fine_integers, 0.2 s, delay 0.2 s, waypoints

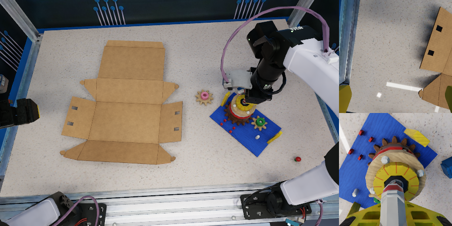R 306 -254 128, 4 0 -100, 98 -21 4, 10. L 246 416 191, 34 6 -94, 18 -98 0, 92. Camera -1 6 696, 42 -1 -91, -5 -100 -1
30569,-25426,12756,24180,19618,457,1015,24573,41559,19083,-30482,-2704,-5372,9243

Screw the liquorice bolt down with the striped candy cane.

30577,-25303,10358,27449,15224,73,0,24582,41544,19054,-30479,-2795,-5413,9299
